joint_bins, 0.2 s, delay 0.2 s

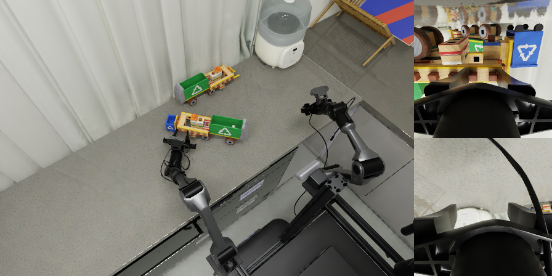R joints -22 61 -55 -5 47 5, 269 -421 198, 62 -25 -74, 37 93 0, 77. L joints -3 136 -85 53 -57 -31, 577 130 75, 67 -74 0, 74 67 5, 45. Camera -135 486 1302, 43 -30 -85, -58 -81 0

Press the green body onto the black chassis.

128 128 128 128 128 128 234 128 129 128 128 128 122 0
